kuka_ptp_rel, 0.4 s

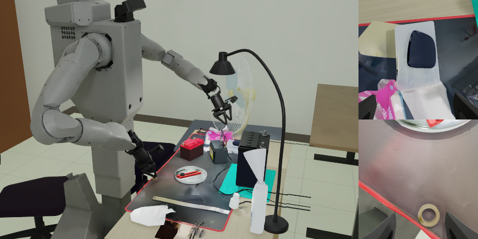R joints -27 -68 86 128 -72 -22 -38, 288 -149 32, 40 31 -86, 55 -83 -5, 49. L joints 19 67 -41 -117 98 38 -44, 528 301 166, 53 -7 -84, -12 -99 1, 75. Camera 969 -1652 896, -32 88 -34, 94 34 0

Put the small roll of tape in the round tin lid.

R: PTP_REL {A1 -0.09, A2 0.35, A3 -0.22, A4 -1.58, A5 -0.15, A6 0.09, A7 0.85}
L: GRIP(75.6)
